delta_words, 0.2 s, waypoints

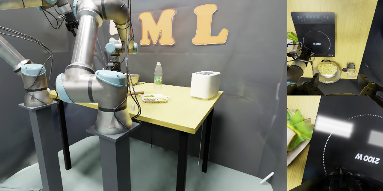R -218 246 1341, 0 100 0, -95 0 32, 5. L -479 -113 1331, 28 87 40, -84 3 53, 88. Camera 311, 0 25 97, 100 0 0

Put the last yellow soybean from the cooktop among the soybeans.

R up 6 tipaway 0 close 5
